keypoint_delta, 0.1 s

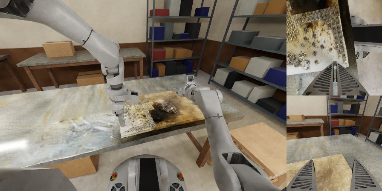R 275 436 753, 2 42 91, 100 -2 -2, 119. L -117 490 455, 0 100 0, 10 0 -100, 9. Base. Camera 547, 0 55 84, 100 0 0

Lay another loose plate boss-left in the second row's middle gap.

R500500500 L503500494498500506496499497 B500500500
